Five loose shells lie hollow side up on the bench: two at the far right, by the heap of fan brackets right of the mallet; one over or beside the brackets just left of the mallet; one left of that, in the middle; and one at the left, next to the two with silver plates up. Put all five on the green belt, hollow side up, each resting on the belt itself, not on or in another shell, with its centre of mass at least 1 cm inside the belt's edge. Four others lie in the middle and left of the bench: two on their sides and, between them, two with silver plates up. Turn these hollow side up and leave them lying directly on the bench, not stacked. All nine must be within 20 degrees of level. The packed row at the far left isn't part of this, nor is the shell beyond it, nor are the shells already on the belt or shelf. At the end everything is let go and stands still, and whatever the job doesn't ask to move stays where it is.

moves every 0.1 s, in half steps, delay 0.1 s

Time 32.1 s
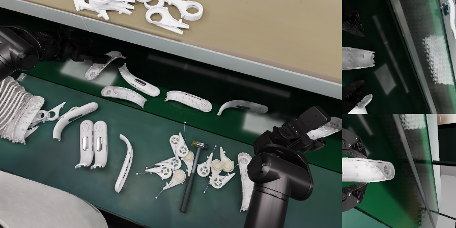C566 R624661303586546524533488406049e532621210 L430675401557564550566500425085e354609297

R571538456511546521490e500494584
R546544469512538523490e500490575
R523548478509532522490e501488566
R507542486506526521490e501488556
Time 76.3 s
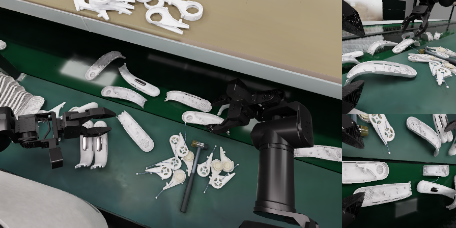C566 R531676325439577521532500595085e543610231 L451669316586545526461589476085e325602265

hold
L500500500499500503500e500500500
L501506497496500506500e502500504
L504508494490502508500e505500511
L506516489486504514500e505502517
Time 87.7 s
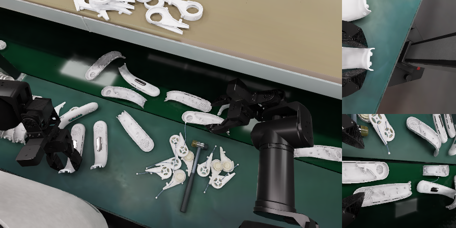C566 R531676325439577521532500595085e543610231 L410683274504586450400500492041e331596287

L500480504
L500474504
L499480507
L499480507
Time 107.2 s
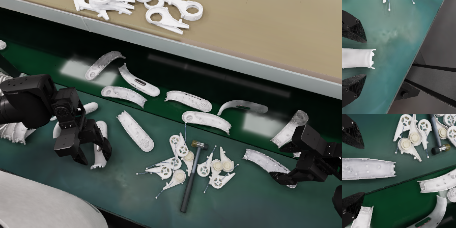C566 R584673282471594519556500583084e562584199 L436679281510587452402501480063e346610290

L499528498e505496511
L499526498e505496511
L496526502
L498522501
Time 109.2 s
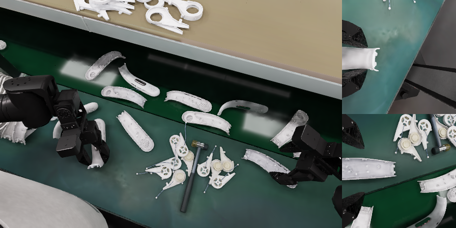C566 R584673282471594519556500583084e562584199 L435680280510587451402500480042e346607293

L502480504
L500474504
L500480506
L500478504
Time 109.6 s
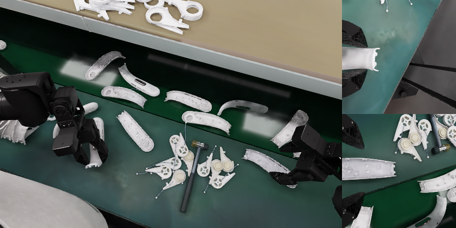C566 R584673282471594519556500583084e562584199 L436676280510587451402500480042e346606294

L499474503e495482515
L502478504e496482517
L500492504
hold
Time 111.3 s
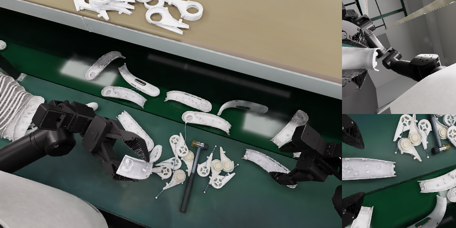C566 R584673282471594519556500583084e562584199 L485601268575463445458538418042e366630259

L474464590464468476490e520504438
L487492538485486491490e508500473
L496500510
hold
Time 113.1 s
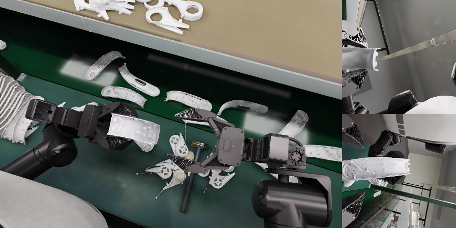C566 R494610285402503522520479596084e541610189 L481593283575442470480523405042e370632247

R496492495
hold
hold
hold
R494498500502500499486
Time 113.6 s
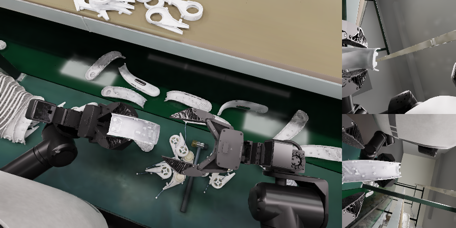C566 R492607284402500521520476595084e539611187 L481593283575442470480523405042e370632247

R486496503504502498486
R481496506504502498489 Le484498524
R480496504504502498495e505492496 Le480496530
R480498504e507492497 L502502495
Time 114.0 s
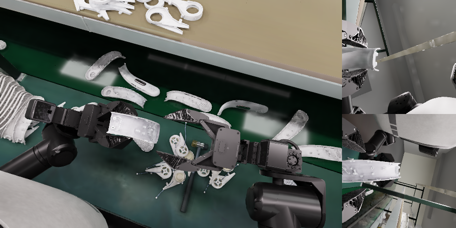C566 R490606285402500522521474594072e538611187 L481593283576441471481523405042e369632248

R477500501
R475502502
R476502503 Le482496525
R477500503 Le481496527
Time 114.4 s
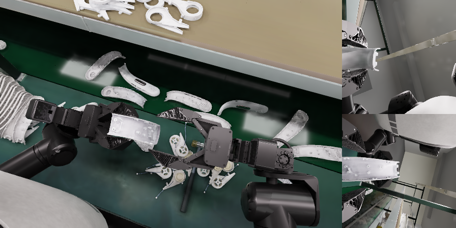C566 R486606286403500522521473594071e539611187 L481593283575441470481523405042e368632250

R478498505 L499504498
R482498503
R484500502
R490500502500500500465
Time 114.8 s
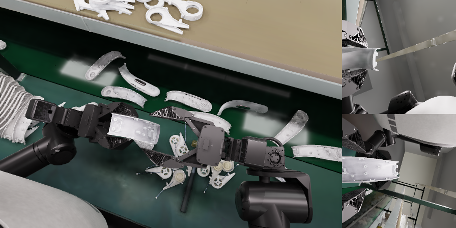C566 R482606286402500522521474594071e538611187 L481593283575442470480523405042e366631253

R496500502500500500465
R498498501500500500472
R499498503500500500488
R499498503500500500488
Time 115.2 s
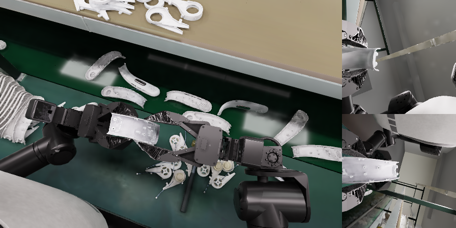C566 R482606286402500522521474594049e538611187 L481593283575441470481523405042e366631253

R498500501500500500488
R500500500 L501500497501500502523
L502500499501500502523
L500500500500500500519
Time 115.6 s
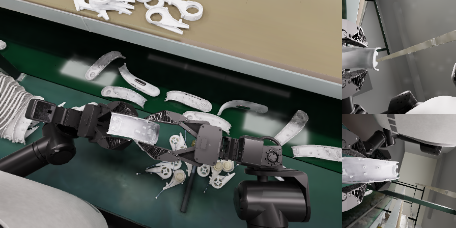C566 R482606287402500522521474594048e538611188 L481593283576442470481523405050e366631253

L500500500500500500508
hold
hold
hold
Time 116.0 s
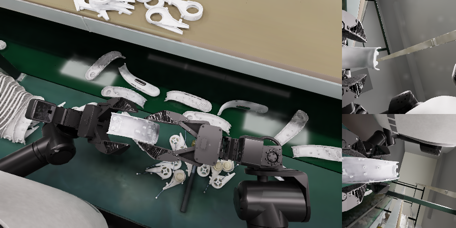C566 R482606287402500522521474594048e538611188 L481594283576442470480523405064e366631253

hold
L493504503
L487510505
L484514509
L490512506e487496512
L490510506e488496513
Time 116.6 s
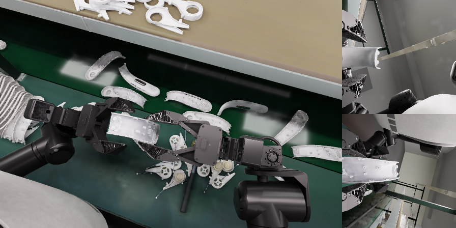C566 R482606287402500522521474594048e538611188 L479595284576442470480524405064e365631254

L489510505
L490510506
L491508506
L491508506
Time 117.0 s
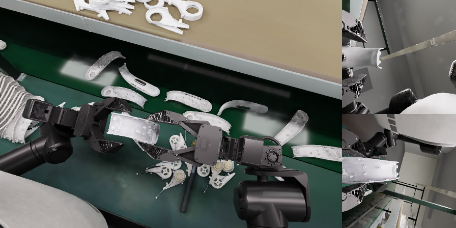C566 R482606287402500522521474594048e538611188 L477596284576442470480524405064e363630255

L491502506
L491498506
L491496506
L493496505
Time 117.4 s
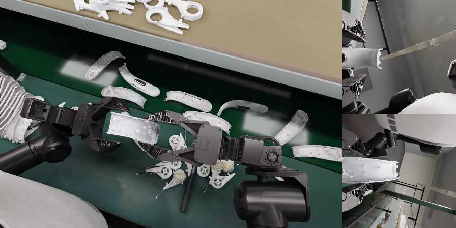C566 R482606287402500522521474594048e538611188 L476596285576442470480524405064e362630255

L493496505
L493494503
L495498504
L495498504
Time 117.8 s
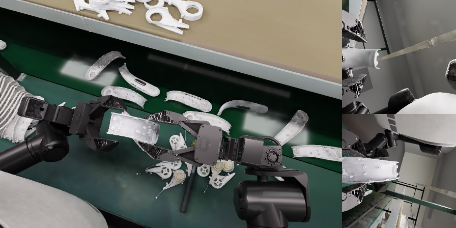C566 R481606287402500522521474594048e538611188 L475595285576442470480524405064e361629256

L495496504
L493494505
L493494505
L493496505
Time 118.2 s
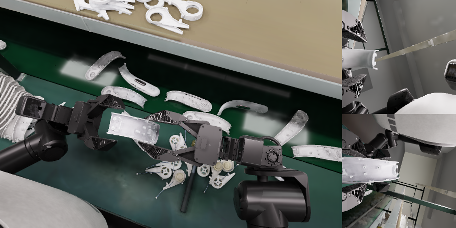C566 R481606287402500522521474594048e538611188 L474595285576442470480524405064e360629256

L493496505
L494496507
L498498505
hold
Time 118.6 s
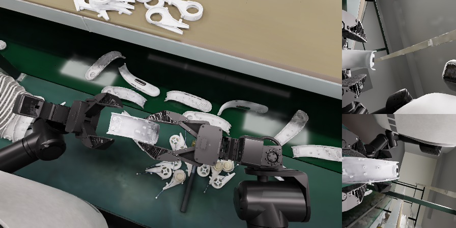C566 R481606287402500522521474594048e538611187 L473594286576442470480524405064e359629256

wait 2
R500490500
R500480500
R501474502
R501474502
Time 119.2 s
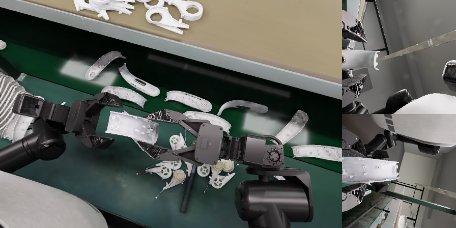C566 R481603286402500522521474594048e539610187 L473594286576442470480524405064e359629256

R501476502
R501476502
R501474502
R501472502
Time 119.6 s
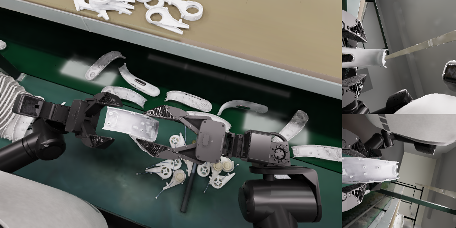C566 R481599286402500522521474594048e541609187 L473594286576442470480524405064e359629256

R501484502
R501494502
hold
hold
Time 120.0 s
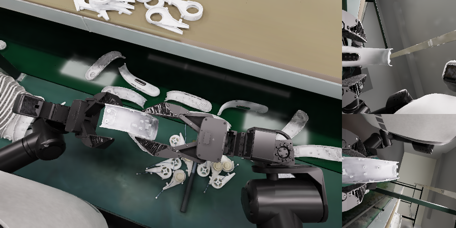C566 R481596286402500522521474594048e542608187 L473594286576442470480524405064e359629256

R518524512494508496490e500496494
R569590532477526481490e501486476
R650680540453548465490e503470454
R736750517433568452490e506452439
R666666495455546469490e505466459
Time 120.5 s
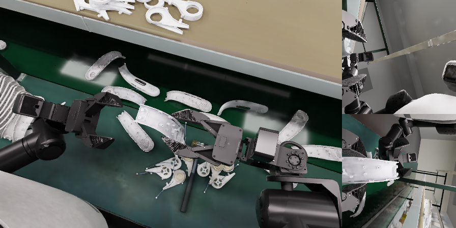C566 R501620292412524541539488591048e542604182 L473594286576442470480524405064e359629256

R703670446451548464490e504460457
R795716380430564444490e508442449
R723654396447548461490e505456464
R711610360453542463490e507456469
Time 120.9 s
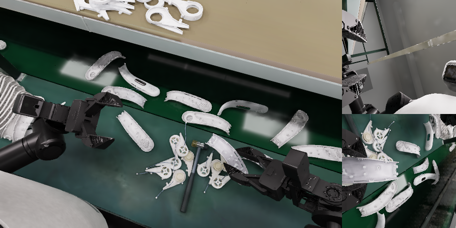C566 R547658279444566551570504572048e544595173 L473594286576442470480524405064e359629256

R754606306444548452490e508446467
R685570349459538467490e505462476
R629532376469526476490e505470485
R607520396474520478490e504476490
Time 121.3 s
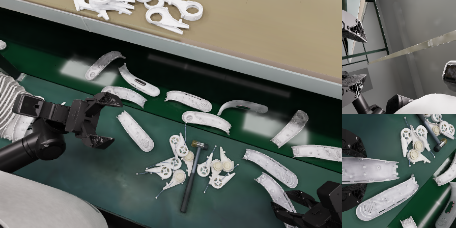C566 R585674251476589538586502551048e545587168 L473594286576442470480524405064e359629256

R569512431484514487490e501486493
R515504479
R505504491
R505504491
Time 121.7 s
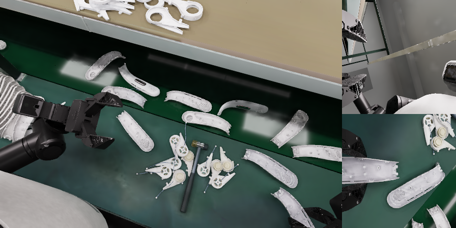C566 R595675242485594531590500544048e545585167 L473594286576442470480524405064e359629256

R503504492
R503504492
R504504494
R502502495
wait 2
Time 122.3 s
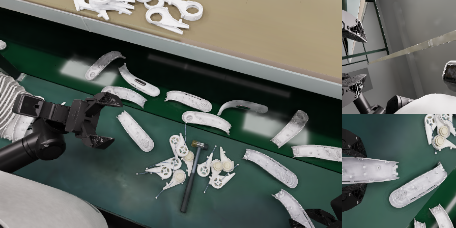C566 R596676241485594531590500544048e545585167 L473594286576442470480524405064e359629256

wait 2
R501510502
R501520502
R500526500
R500524500
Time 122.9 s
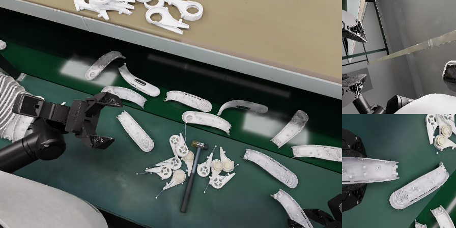C566 R595678241485594531590500544048e545585167 L473594286576442470480524405064e359629256

R501516502
R503510501
R503510501
R503508501500500500517
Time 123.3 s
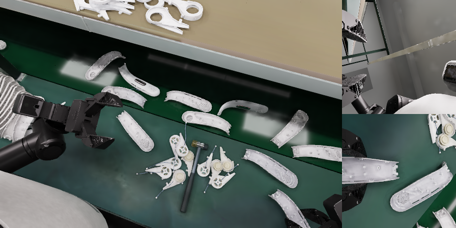C566 R595681241485594531590500544048e546586168 L473594286576442470480524405064e359629256

R503504501500500500517
R503500501502500499514
R502500499500500500506
hold
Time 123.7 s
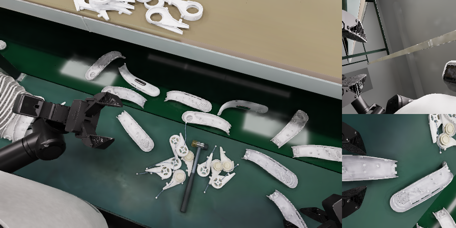C566 R595682241485594531589500545063e546587168 L473594286576442470480524405064e359629256

hold
hold
hold
R500488500
R501476502
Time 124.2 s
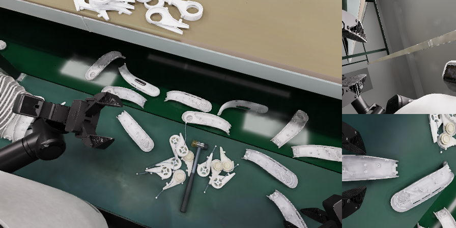C566 R596682240485594530590500544064e546586168 L473594286576442470480524405064e359629256

R498478505
R496478506
R495474504
R496480506
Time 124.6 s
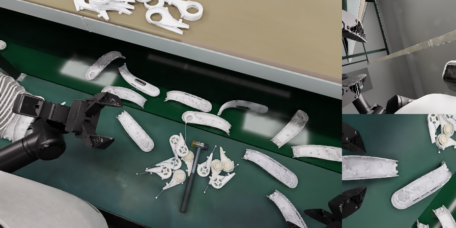C566 R596678240485594530590500544064e546585167 L473594286576442470480524405064e359629256

R493480505502500499521
R493474503503500501521
R495478504502498499517
R498490505502498499507
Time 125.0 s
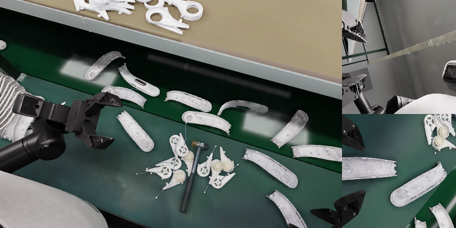C566 R596674240485594531590500543081e545585166 L473594286576442470480524405064e359629256

R495498504
R495500504
R494500502
R494500502
R497498503
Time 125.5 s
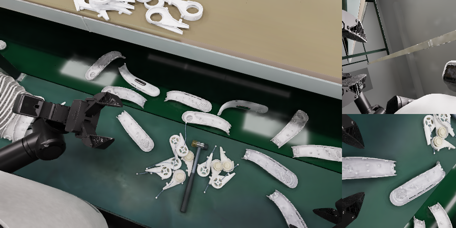C566 R596673240485594531590500544085e545584166 L473594286576442470480524405064e359629256

R497498503
hold
hold
hold
